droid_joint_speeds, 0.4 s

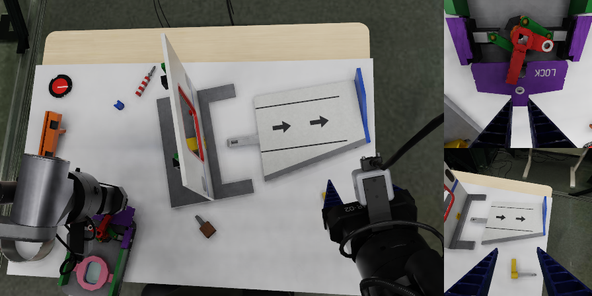R joints 46 -40 -10 -138 -49 35 -103, 244 -320 200, 72 19 -67, 25 -97 0, 60. L joints -56 46 -97 -111 -145 -64 2, 230 144 34, 8 3 -100, 18 98 5, 24. Camera 155 -203 856, 21 13 -97, 3 -99 -13

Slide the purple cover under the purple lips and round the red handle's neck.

[0.00, 0.00, 0.00, 0.00, 0.00, 0.00, 0.00, 0.42, 0.03, 0.04, -0.01, -0.04, -0.05, 0.03, -0.02, 1.00]
